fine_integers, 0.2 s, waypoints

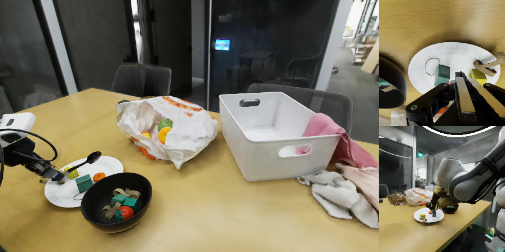R 389 186 69, 41 -14 -90, 27 96 -3, 5. Camera 114 -328 457, 82 33 -47, 36 -93 -2
38937,18577,6909,3523,26785,-1276,528

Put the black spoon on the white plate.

39614,20669,3703,4221,26911,-997,0
